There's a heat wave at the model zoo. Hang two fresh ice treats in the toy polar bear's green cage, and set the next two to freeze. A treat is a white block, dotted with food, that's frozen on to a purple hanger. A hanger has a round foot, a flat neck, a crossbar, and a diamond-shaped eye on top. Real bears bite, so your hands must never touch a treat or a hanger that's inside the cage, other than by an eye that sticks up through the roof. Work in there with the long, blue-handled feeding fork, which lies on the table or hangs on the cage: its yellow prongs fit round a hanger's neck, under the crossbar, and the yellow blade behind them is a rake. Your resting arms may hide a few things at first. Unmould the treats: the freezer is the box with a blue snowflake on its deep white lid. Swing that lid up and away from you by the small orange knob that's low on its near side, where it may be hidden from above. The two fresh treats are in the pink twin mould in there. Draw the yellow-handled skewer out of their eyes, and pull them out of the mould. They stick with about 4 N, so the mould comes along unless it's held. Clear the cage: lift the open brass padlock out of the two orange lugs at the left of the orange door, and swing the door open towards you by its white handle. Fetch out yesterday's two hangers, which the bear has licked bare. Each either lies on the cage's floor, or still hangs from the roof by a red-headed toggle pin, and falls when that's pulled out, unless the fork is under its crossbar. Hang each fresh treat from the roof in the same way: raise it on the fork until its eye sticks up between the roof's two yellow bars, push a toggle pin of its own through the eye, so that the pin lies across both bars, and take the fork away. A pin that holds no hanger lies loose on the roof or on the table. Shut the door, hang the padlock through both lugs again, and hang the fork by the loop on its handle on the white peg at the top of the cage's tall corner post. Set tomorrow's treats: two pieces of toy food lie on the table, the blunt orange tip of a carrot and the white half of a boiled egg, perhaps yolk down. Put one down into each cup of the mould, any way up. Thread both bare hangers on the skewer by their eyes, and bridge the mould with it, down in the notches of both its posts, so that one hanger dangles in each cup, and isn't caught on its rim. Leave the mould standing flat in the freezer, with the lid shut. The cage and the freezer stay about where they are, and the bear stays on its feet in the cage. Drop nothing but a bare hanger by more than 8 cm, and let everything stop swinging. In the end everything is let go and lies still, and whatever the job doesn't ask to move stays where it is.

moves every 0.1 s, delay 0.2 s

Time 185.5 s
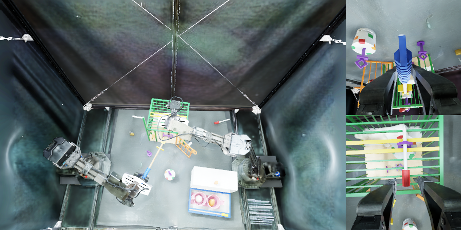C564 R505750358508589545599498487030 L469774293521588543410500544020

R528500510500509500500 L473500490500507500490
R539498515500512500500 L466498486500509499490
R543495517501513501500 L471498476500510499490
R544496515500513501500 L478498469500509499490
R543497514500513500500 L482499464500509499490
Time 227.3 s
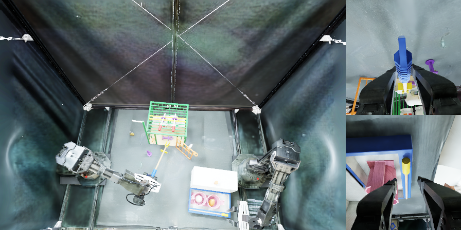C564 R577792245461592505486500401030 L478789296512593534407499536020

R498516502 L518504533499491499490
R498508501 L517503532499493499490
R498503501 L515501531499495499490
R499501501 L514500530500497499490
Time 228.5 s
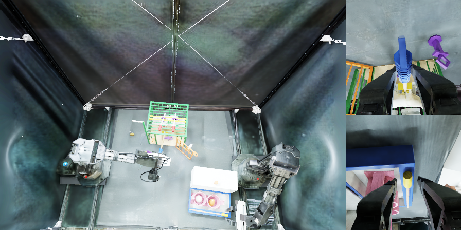C564 R577799245461592505485499401030 L486794325504594535402498517020

L502517498
L500515498
L500509495
L500504492500501500490
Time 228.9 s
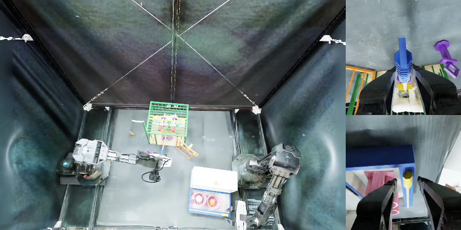C564 R577799245461592505485499401030 L488799325506594534402500519020

L499501486500502500490
L498500482
L498500481
L498500485
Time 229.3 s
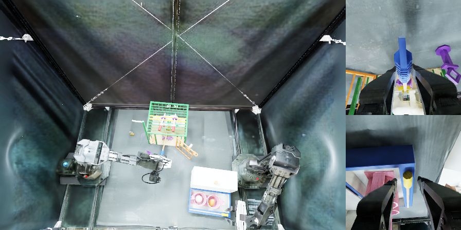C564 R577799245461592505485499401030 L488801323506594534402500519020

L498499488500502500490
L497499489
L497499490
L497499488
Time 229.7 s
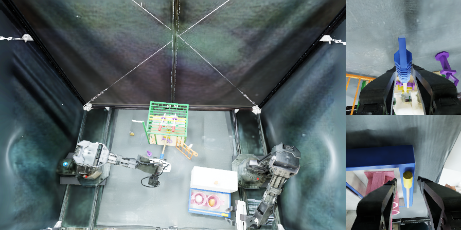C564 R577799245461592505485499401030 L488801319507594535402499521020

L497498488
L496498489
L498498492
L498497495
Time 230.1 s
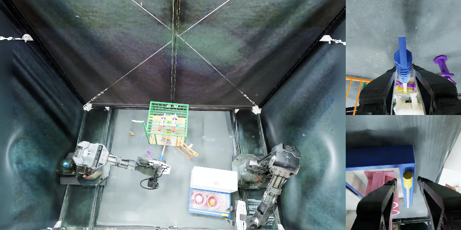C564 R577799245461592505485499401030 L487801316506594535402499521020

L499497496
L499497496
L499497496
L499497496
L500497498
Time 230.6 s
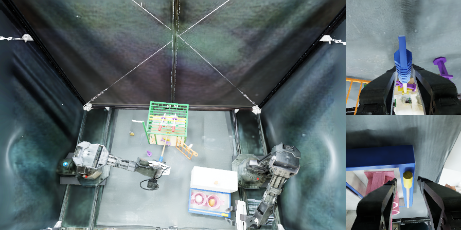C564 R577799245461592505485499401030 L486801315506594535402499521020

L500497499
L500498500
hold
hold
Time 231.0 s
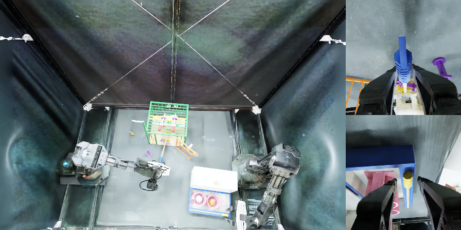C564 R577799245461592505485499401030 L486801314507594534402499522020

hold
L498500491500502500490
L496499483
L494500476500503500490
L494501475500503500490
L492503476500505500490
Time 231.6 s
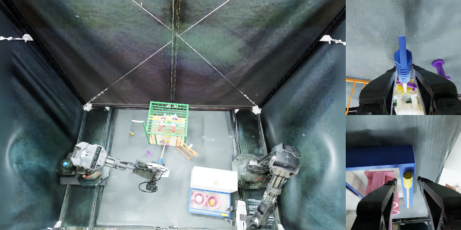C564 R577799245461592505485499401030 L485801311507594534403499523020

L490503477500507500490
L489503476500508500490
L490501475500508500490
L489500476500508500490
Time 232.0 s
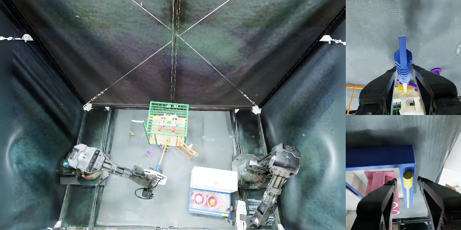C564 R577799245461592505485499401030 L482801302509594533404499529020

L489501476500508500490
L489501476500508500490
L489501476500509500490
L489501475500509500490
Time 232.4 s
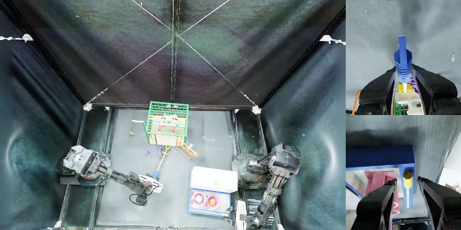C564 R577799245461592505485499401030 L478801293513594532408499538020

L489501476501509500490
L489501476501508500490
L489501476500508500490
L489501478500508500490
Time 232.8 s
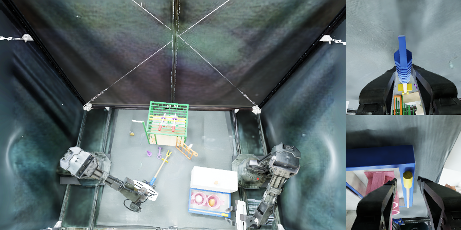C564 R577799245461592505485499401030 L474801284516594531412499548020

L490502479500508500490
L495501489500504500490
L499501499
L502492506500498500490
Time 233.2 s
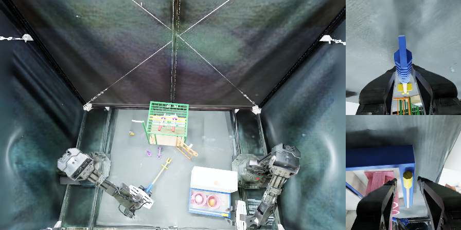C564 R577799245461592505485499401030 L471801275519594529417500556020

L503484507
L503481507
L505484504
L506486501500502499490
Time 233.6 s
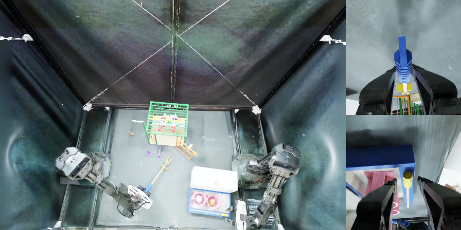C564 R577799245461592505485499401030 L470798276519594529417499556020

L507487500500504499490
L507488500500505499490
L507488500499505499490
L506488500499505499490
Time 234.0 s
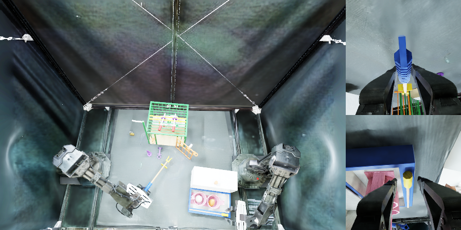C564 R577799245461592505485499401030 L470794277519594529418499558020

L506491501499503500490
L505493500500510500490
L505493499500517500490
L504495499499513499490
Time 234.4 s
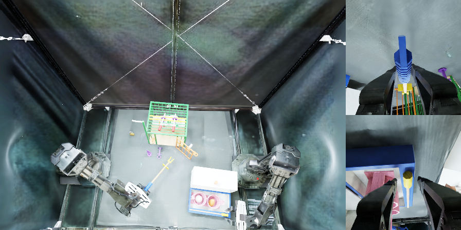C564 R577799245461592505485499401030 L470791277521594528423499564020

L502500502500505500490
L502502503
L502503503
L502503503
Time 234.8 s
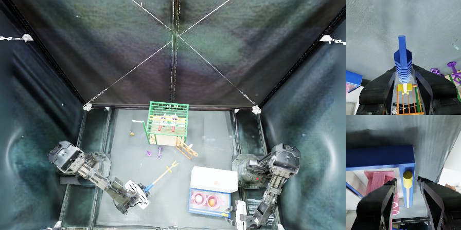C564 R577799245461592505485499401030 L471789276526594524432500573020

L502503502
L502502502
L501502501
L501502500
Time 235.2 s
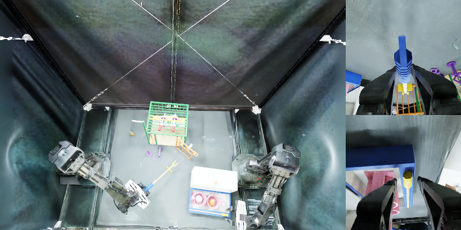C564 R577799245461592505485499401030 L471789277525594524431500573020

hold
hold
hold
hold
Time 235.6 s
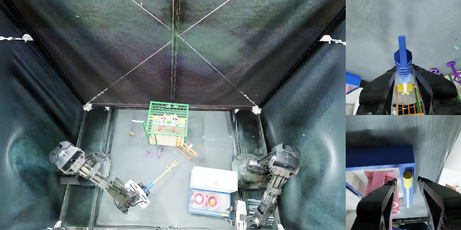C564 R577799245461592505485499401030 L471789277525594525432499573020

R500500499499500501471 L489490502500499499490
R500500500500500501471 L478480504499498499490
R500500500500500500484 L469473505499497499490
R500500500500500500488 L475481502
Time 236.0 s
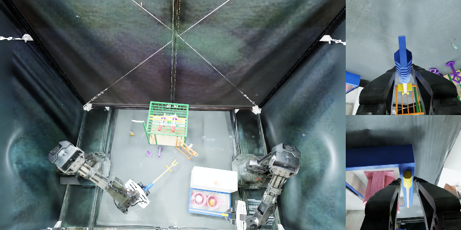C564 R576799245460592505485498401015 L470788278525594525431499572020

R500500499500500500488 L473482503500497499490
R500500499500500500488 L469480505500495499490
L465476506500494499490
L474484504500496500490
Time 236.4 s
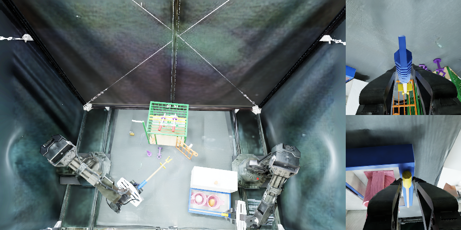C564 R576799245460592504485498401013 L461779279526593525428501569020

L474484505500493499490
L470481506500489498490
L465477506500488497490
L475486504501493499490
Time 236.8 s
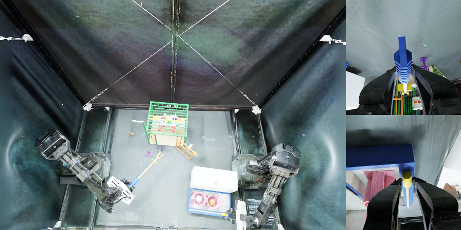C564 R576799245460592504485498401013 L452772281526593526422504562020

R499486499 L475484506501490498490
R498472500500501500490 L470479509500483496490
R489462495499507501490 L472478510500482495490
R481461492499512501490 L480481510500484494490
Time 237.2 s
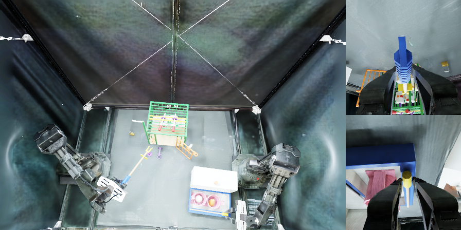C564 R576797246460592505485499401013 L442764283525592529413507550020

R480467493499513500490 L489485508500487495490
R478469493499514500490 L493487508500487494490
R477469492499515500490 L496488509499485494490
R479472492499514500490 L498490508499487494490
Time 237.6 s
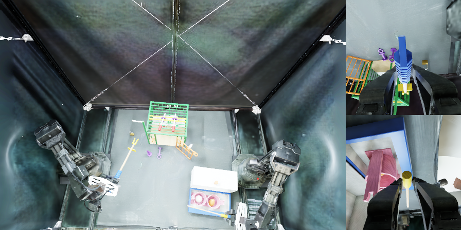C564 R571785244461591510472499404013 L435758287524591534406513531020

R477471492500514500490 L500491510499487494490
R476469491500516500490 L502491513499485493490
R478472492499515501490 L502492512500486494490
R477471493499515501490 L504493512500486494490
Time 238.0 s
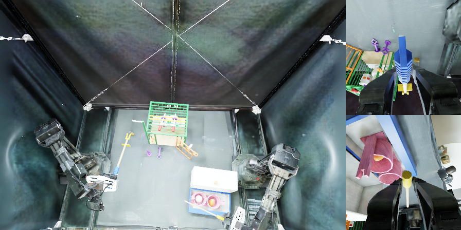C564 R564776242464592517456500410013 L434755291524590537403520515020

R476468491499516500490 L505493514500484493490
R478470493499514500490 L506493513500486493490
R477469493499515501490 L507494513500486493490
R476467492499516501490 L507494514500485493490
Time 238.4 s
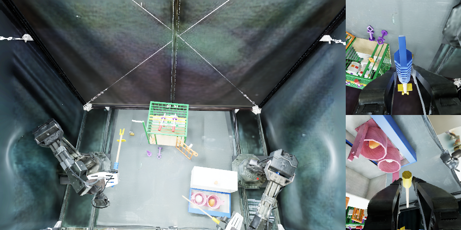C564 R556766239468591524440500420013 L434753296524588540404527497020

R478470493499514501490 L507495512500486493490
R478469493498515501490 L507494513500485493490
R476466493498516501490 L507493514500484492490
R478469494498515501490 L507494513500486493490
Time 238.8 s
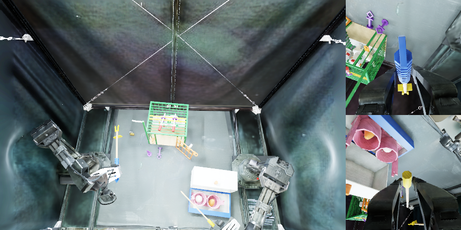C564 R548757237472591530427501431013 L436752301523587544408534481020

R478468494499515501490 L507494513500486493490
R479467494499515501490 L507495512500486493490
R480468494498514501490 L506495511500487493490
R487478498498509501490 L505496507500492495490
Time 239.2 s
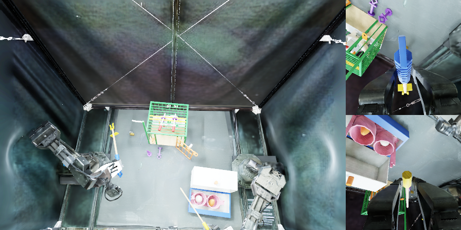C564 R540748234479591535416501446013 L437750306522585547416541465020

R495486500499504502490 L506496509500489493490
R499490500 L507495513500485490490
R500491500 L507495511500488492490
R500492500 L506496510500489492490
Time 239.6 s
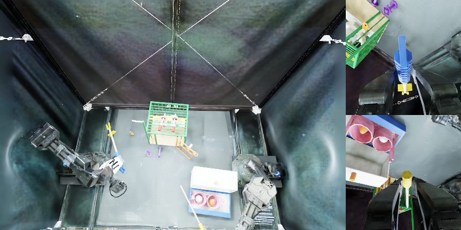C564 R536743233482591537411501455013 L438749310522584550425547454020

R501492500 L506496509500488491490
R501494500 L506496509500488491490
R501494500 L504497507500492494490
R501494500 L504497506500493494490
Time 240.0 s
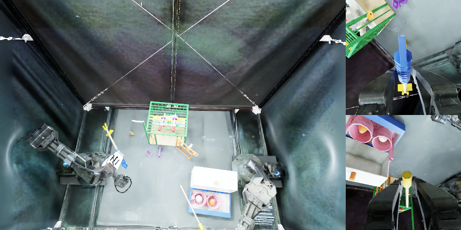C564 R536743233482591537411501455013 L439748314522582553437553443020

R502495500 L504497507500491493490
R501497500 L504497508500490492490
R501497500 L504497508501490493490
L504498505501494495490
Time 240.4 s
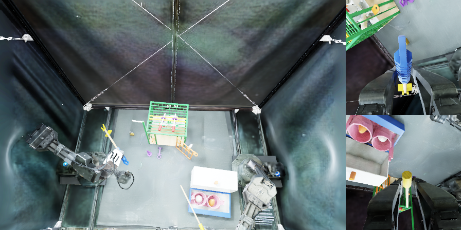C564 R536742233481591537411500455013 L440747316522581554447557437020

L503499503501497498490
L502500501
L502500501
L502499501
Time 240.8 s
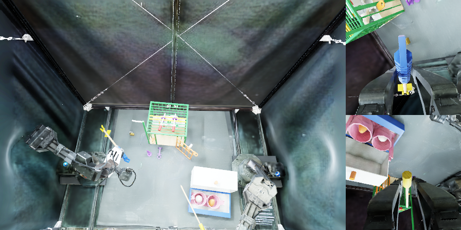C564 R536742233481591536411500455013 L440747318523580555454559434020

L502499501
hold
hold
hold
hold
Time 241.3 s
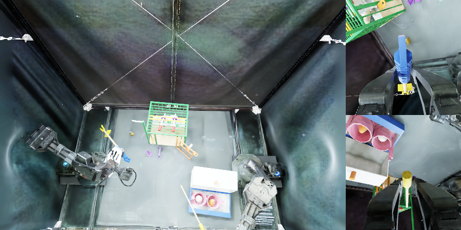C564 R536741233481591536411499455013 L440747318523580556455559434020

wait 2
L501499505500494494490
L502498510500488489490
L502498514500484486490
L501499516500483486490
L500501516500484486490
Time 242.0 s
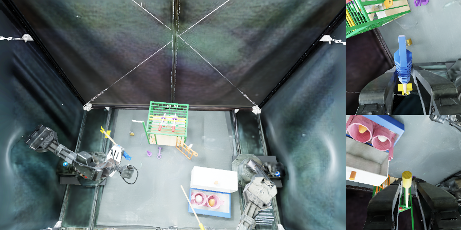C564 R536741233481591536411499455013 L442746320524578558468563429020

L500502515501484487490
L499501515501484486490
L498501515501484486490
L498502515501484486490
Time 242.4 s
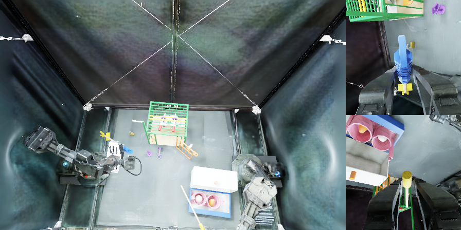C564 R536741233481591536411499455013 L442744325526574563496566425020

L499502515501485487490
L499501515501485487490
L499501515501484486490
L498502515501484486490
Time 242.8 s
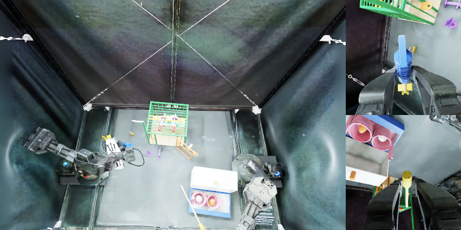C564 R536741233481591536411499455013 L442744330526569568525563426020

L498502515502484486490
L499502515502484487490
L499502515502484487490
L499502515501484487490
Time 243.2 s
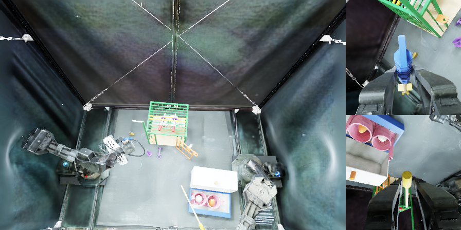C564 R536741233481591536411499455013 L442743334524564573552555434020

L498502515501484487490
L498502515501484487490
L499501515502484487490
L499501514501485487490
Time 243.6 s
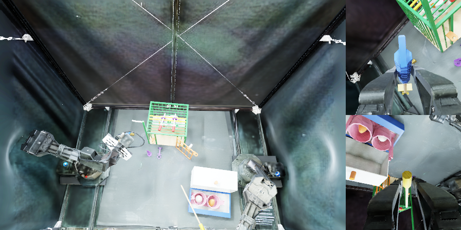C564 R536741233481591536411499455013 L442743339520560577574542448020

L499501514501485487490
L499500515501484487490
L499500514501484487490
L500498514501484486490
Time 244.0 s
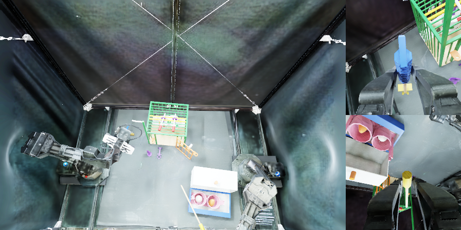C564 R536741233481591536411499455013 L442743344515557581590527465020

L500497514501484486490
L505494515502486486490
L508493514503488487490
L507493510502493492490
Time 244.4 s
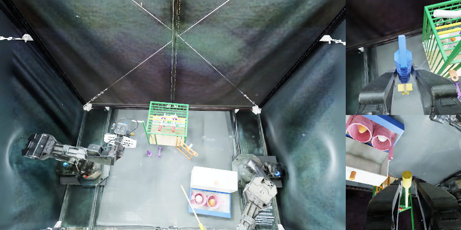C564 R536741233481591536411499455013 L442743348507554584598509485020

L507493506502498496490
L508493505502501498490
L508493504503502499490
L507494504
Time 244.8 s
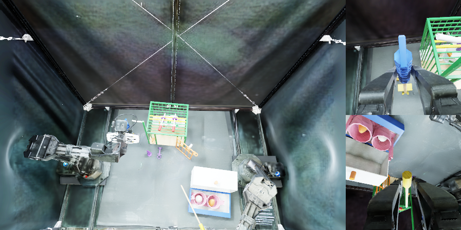C564 R536741233481591536411499455013 L445741351506552585600500493020

L507494503502502500490
L506494503
L506493503502502500490
L504495503
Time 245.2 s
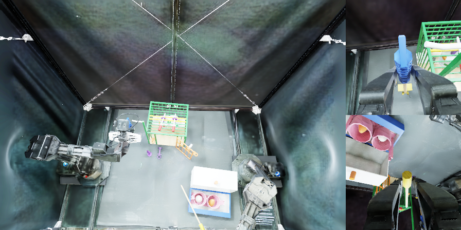C564 R536741233481591536411499455013 L448739352507550586600499492020

L502497502
L499498502
L499497501
L499497501
